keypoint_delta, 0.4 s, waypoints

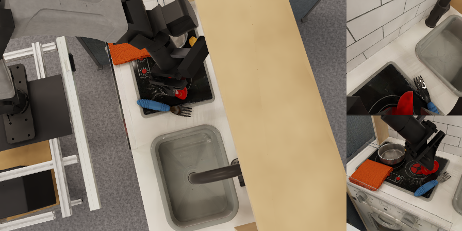R 6 753 202, 48 74 -47, -51 -20 -83, 47. Camera 793, 0 99 17, 100 0 0

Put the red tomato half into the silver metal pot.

R504514495483493472526510541
